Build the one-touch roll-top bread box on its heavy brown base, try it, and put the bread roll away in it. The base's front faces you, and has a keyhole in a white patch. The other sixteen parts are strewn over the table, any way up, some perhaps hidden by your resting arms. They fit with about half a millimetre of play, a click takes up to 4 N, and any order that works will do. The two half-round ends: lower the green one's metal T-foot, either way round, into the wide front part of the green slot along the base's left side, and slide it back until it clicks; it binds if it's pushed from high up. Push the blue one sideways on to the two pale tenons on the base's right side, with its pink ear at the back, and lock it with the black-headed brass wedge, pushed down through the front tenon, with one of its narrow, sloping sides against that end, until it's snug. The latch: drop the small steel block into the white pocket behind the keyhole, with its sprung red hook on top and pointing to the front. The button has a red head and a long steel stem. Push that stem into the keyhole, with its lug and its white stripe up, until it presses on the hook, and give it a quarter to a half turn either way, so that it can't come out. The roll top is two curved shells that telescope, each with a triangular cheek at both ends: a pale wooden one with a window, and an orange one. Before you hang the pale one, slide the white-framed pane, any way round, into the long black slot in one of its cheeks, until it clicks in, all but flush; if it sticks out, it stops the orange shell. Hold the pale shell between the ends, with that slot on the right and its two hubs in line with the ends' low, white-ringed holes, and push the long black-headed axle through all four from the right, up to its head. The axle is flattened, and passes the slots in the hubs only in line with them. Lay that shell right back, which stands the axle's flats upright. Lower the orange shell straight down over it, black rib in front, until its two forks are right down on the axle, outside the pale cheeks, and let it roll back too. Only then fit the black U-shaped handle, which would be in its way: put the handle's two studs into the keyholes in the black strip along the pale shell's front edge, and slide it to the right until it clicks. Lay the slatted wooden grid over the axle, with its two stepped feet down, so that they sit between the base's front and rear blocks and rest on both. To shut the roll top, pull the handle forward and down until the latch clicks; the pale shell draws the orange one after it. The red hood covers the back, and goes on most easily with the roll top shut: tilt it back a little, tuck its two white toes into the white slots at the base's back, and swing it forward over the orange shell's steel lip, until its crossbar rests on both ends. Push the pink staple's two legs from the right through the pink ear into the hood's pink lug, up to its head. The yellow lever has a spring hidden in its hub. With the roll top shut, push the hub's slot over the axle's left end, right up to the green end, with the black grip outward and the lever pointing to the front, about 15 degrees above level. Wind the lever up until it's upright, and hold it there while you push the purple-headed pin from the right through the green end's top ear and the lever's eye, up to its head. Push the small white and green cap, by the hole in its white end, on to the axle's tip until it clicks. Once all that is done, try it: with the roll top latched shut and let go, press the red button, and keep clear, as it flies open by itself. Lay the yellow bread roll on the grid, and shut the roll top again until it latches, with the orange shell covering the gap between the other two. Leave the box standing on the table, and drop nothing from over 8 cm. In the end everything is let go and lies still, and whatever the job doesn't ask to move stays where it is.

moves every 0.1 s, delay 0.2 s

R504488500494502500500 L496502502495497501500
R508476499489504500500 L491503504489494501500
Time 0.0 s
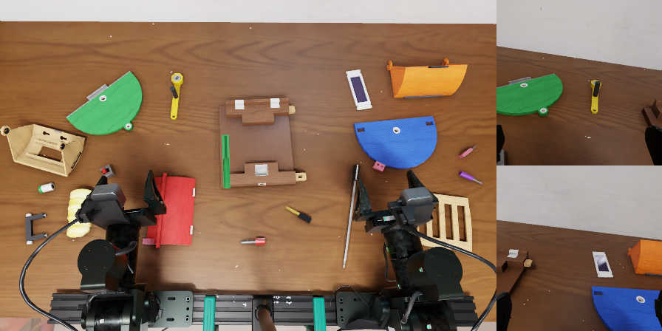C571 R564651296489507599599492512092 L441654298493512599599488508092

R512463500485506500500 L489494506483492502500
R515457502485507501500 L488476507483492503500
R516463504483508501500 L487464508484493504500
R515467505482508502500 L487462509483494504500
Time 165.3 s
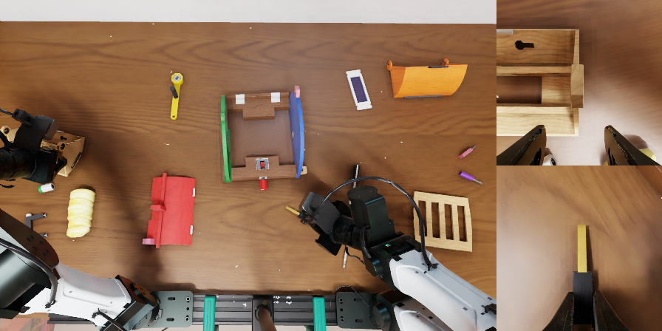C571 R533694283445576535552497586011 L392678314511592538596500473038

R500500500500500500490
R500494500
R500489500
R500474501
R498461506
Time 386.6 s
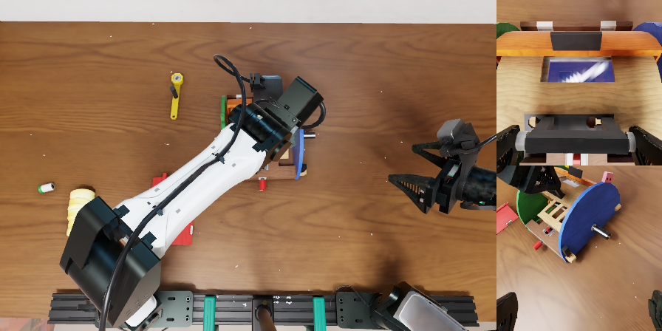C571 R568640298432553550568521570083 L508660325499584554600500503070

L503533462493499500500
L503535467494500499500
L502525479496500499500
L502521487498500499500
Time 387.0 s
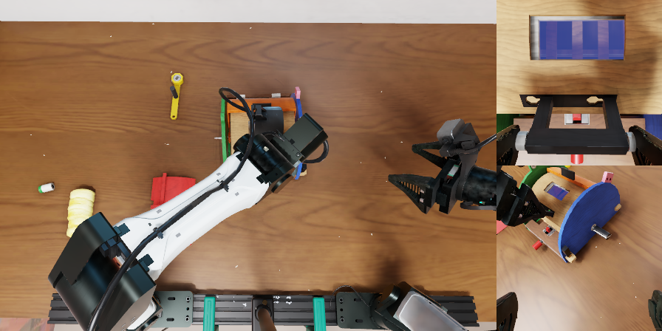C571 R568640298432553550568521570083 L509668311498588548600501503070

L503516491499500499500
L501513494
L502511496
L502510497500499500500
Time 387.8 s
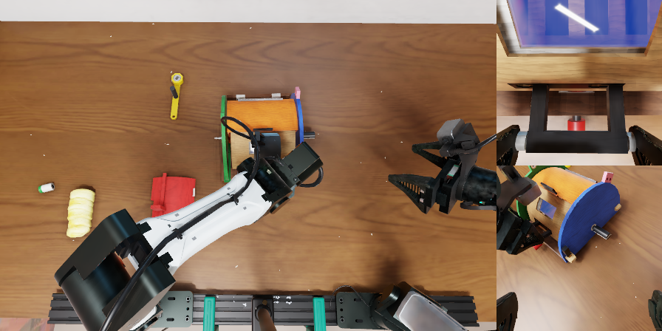C571 R568640298432553550568521570083 L509680304499591542600500503070

L502506499501499500500
L501506499
L501505499
L501504500
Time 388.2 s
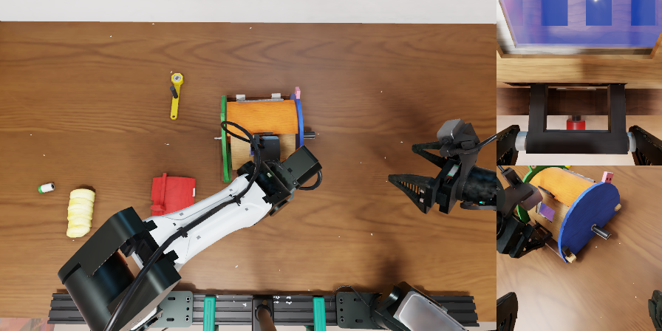C571 R568640298432553550568521570083 L509683304499591542600500503070

L501504500
L501504499
L501504500
L501504500
L501504499
L501504499
L501504500
L501504500
L501504499
L501504500
L501504500
L501504500
L501504500500500501523
L501504499500500501523
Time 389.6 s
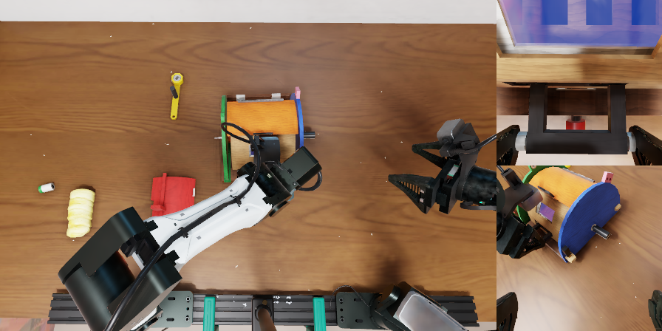C571 R568640298432553550568521570083 L509683304499591542600500503070

L500503499500500501513
L501498500
L502497500
L502497500
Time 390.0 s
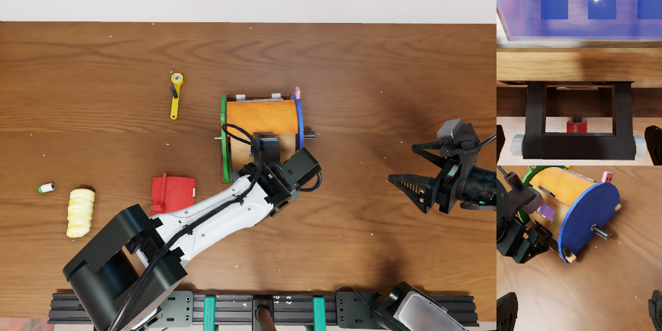C571 R568640298432553550568521570083 L509685304498591542600501503091

L502497500
L501497501
L500497501
L500497501
L500497501
L501498501
L501498501
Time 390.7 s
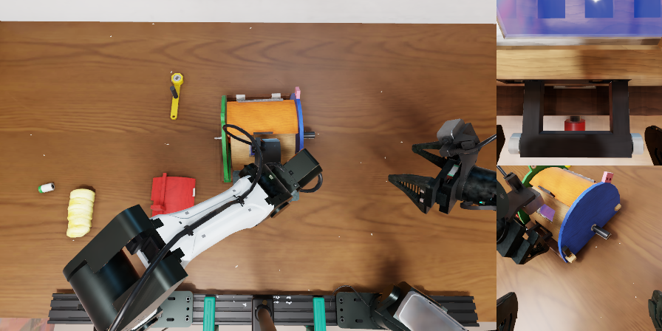C571 R568640298432553550568521570083 L509685303498591542600501503091

L501498501
L501498501
L501498501
L501498501
L501498501
L501498501
L501492498
L500486495
L502474491
L505462489502500497500
L498465490501504500500
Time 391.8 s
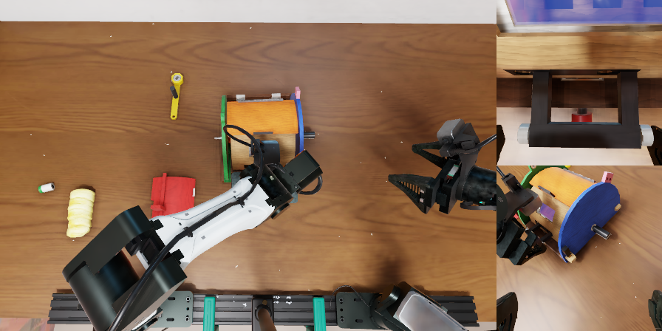C571 R568640298432553550568521570083 L508685302496591541600503503091

L488474492500508505500
L479487492498513511500
L476495493496518514500
L473499493495520515500
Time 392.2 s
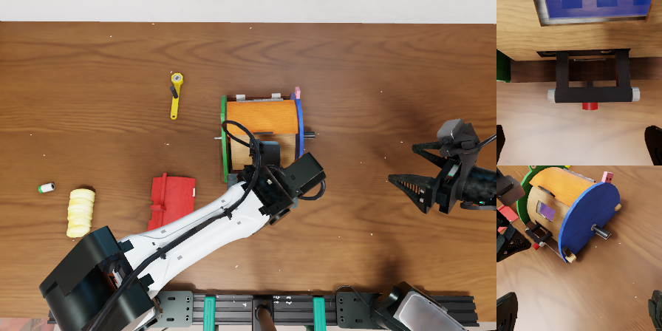C571 R568640298432553550568521570083 L505675297494592539600507499091

L470502491494521517500
L466506490493521518460
L465507490492521518460
L464507489491521517474
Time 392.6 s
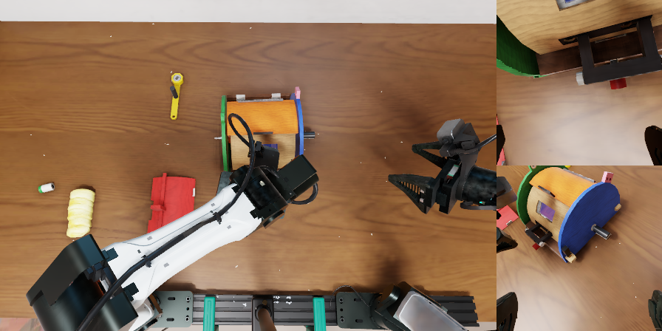C571 R568640298432553550568521570083 L499674294488592537596520480081

L465506489490521517493
L466506489489521516500
L467507488489521516500
L466507487488521516500
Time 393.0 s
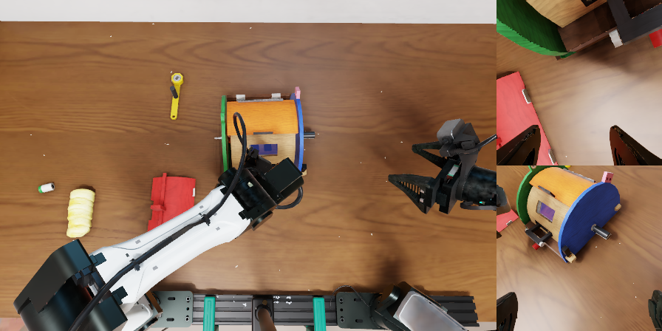C571 R568640298432553550568521570083 L490675291479593532586533460045

L466507487487521515500
L467507487487521514500
L467507486486521514500
L467507485485521514500
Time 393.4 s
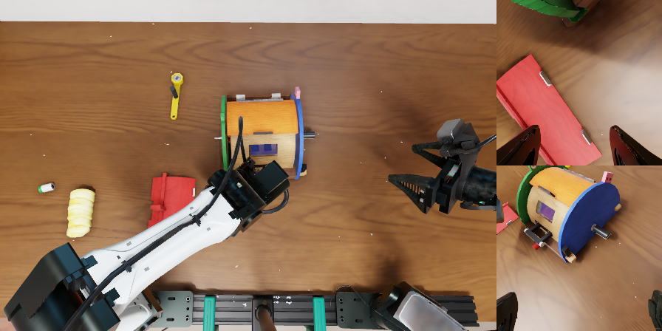C571 R568640298432553550568521570083 L481676287471592526570539441045

L468507485485521514500
L468507484484521513500
L468507483483521512500
L468507483483521511500
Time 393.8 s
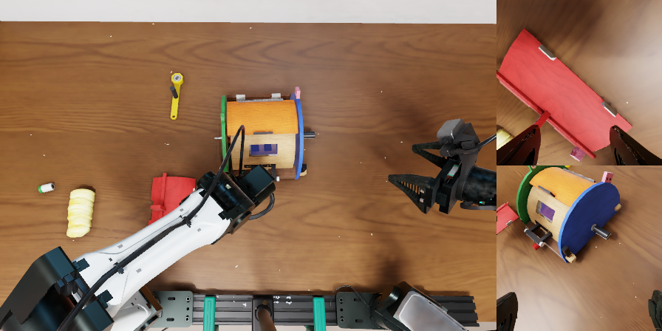C571 R568640298432553550568521570083 L472678283463591520552538423045

L469507482482521511500
L469507481481520511500
L470507481481520511500
L470508481480520510500
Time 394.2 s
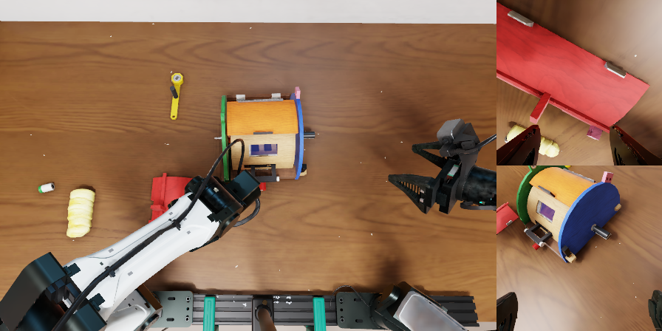C571 R568640298432553550568521570083 L463679278456589514531530410045

L471508481481519508500
L477506485485514506500
L480506486486512505500
L482507487488510504500
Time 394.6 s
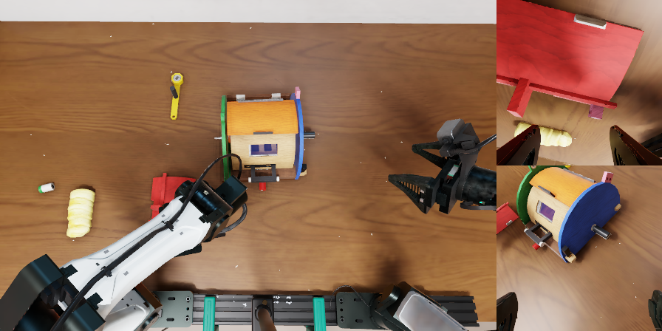C571 R568640298432553550568521570083 L455681274450586508512516402045

L481508487488509504500
L486506490491507503500
L489507492493505502500
L490509493495503501500
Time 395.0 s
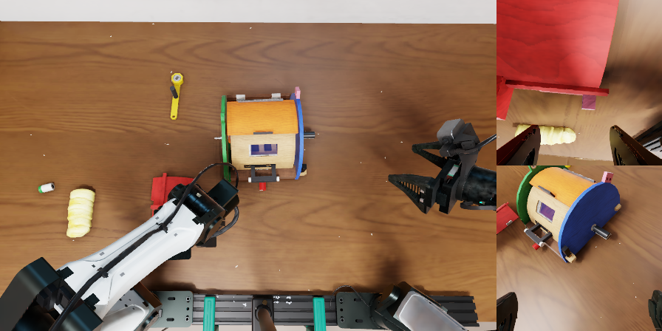C571 R568640298432553550568521570083 L452682271447585505503508400045

L489510494496501501500
L489510494496501501500
L489510494496501501500
L490509494496501501500
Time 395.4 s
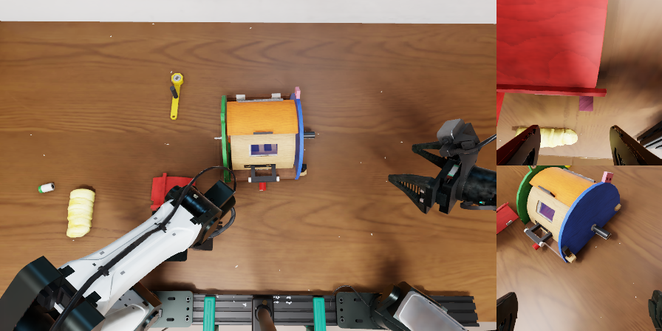C571 R568640298432553550568521570083 L449683271446584504499504400045

L492506494496501501500
L494505494496501501500
L494505494497500500500
L494505494497500500500
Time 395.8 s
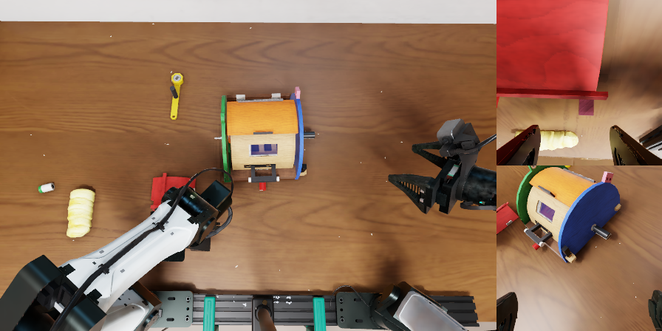C571 R568640298432553550568521570083 L448685271446584504498503400045

L494504494497500500500
L497503495
L499502497
L500501498
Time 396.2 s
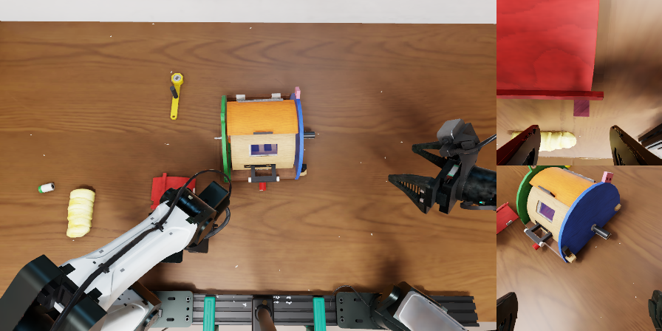C571 R568640298432553550568521570083 L447685270445584502498502400045

hold
hold
hold
hold
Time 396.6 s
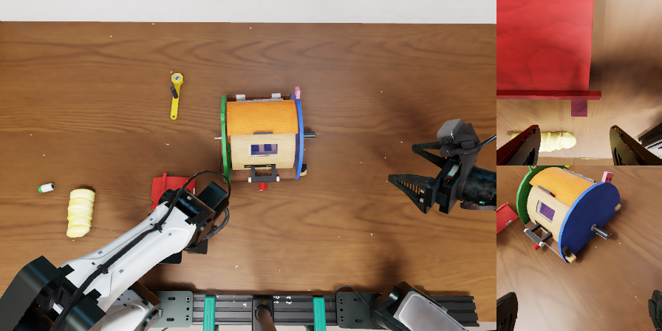C571 R568640298432553550568521570083 L447685269445584502498501400045

L498504499
L496506499
L494508499
L494508499499500501500
L496505500
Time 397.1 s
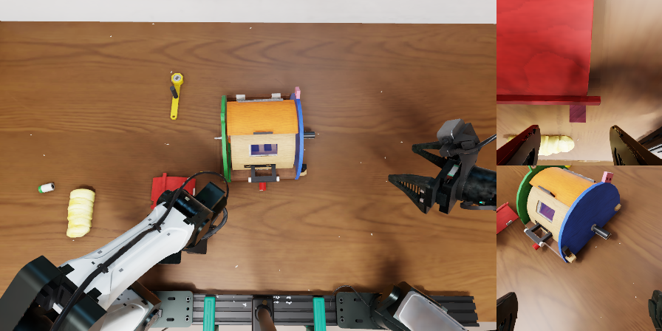C571 R568640298432553550568521570083 L446687269446584502499501400045

L496504500
L495506500
L494506499
L493506499498501503500
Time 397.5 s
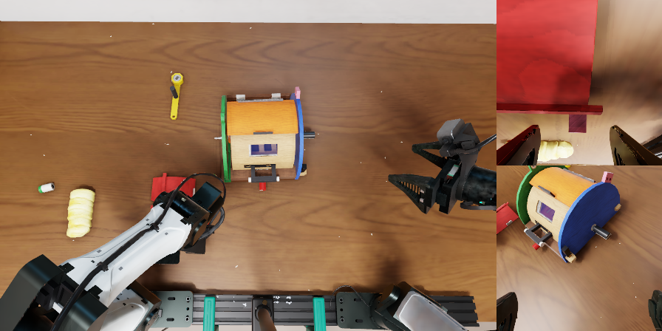C571 R568640298432553550568521570083 L445689269447585502499502400045

L493507500498501503500
L493506500498501503500
L494503499498502503500
L496501500499502503500
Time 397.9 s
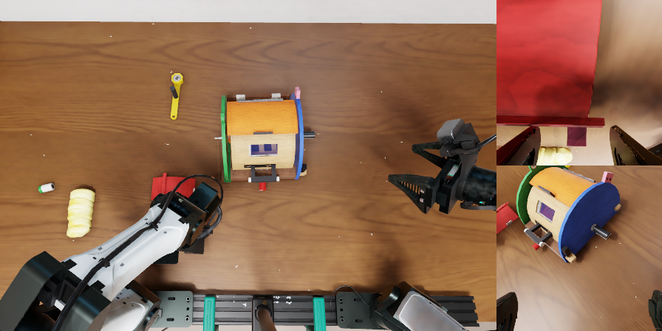C571 R568640298432553550568521570083 L444691269448585501500501400045

L497500500499501503500
L497500500
L497500501
L498500501
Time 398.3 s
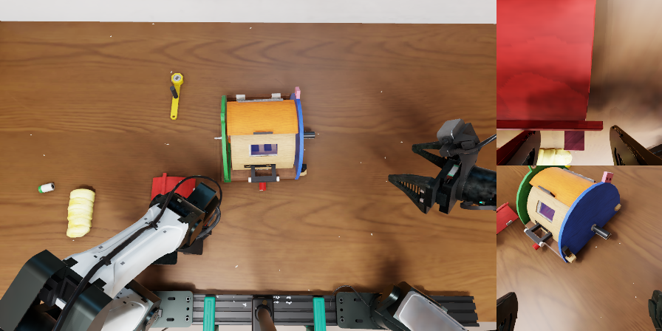C571 R568640298432553550568521570083 L443692269447585501499501400045

hold
hold
L500499501501501500460
L500499501501501500460
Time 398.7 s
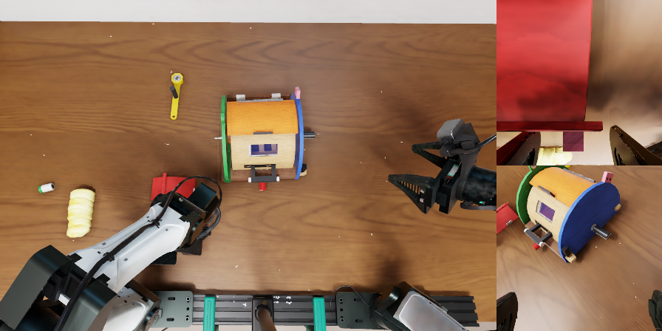C571 R568640298432553550568521570083 L443692269445584500499500400045

L501500501501500500480
L501500501500500500490
L501500501500500499490
L501500501500500500490
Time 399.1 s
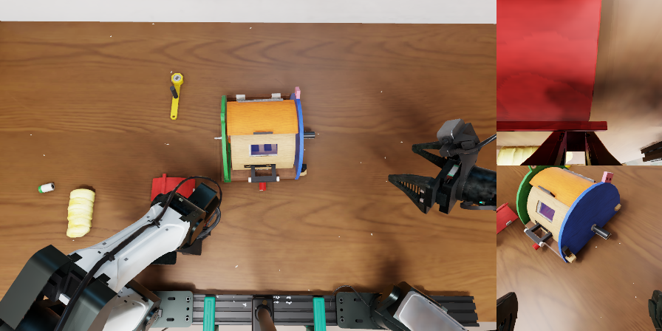C571 R568640298432553550568521570083 L443692269445584500499500400012

L501494501
L501488500
L501474501
L503464504502500498490
L506472509505500497490
L506485509505500497490
L503494504
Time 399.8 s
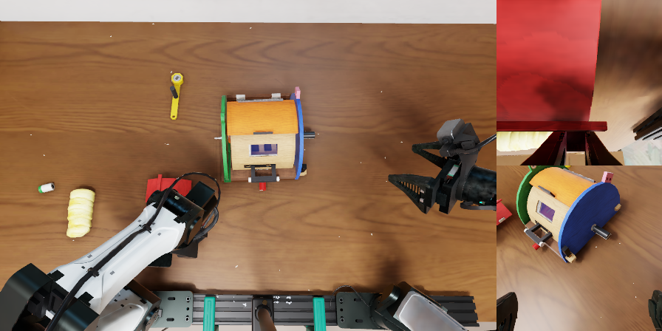C571 R568640298432553550568521570083 L442684267444583499499497400012

L502495503
L502495503
L502495503
L503496504
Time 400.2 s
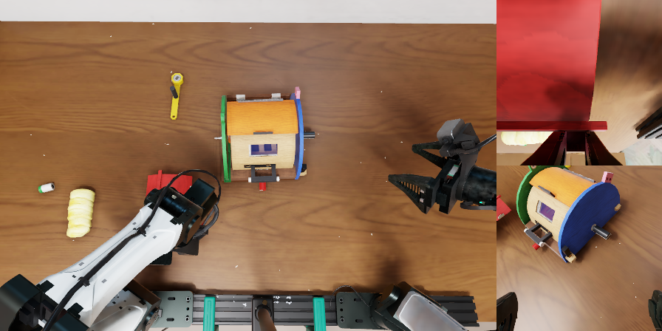C571 R568640298432553550568521570083 L442683268445583500499499400012

L502498503
hold
hold
hold
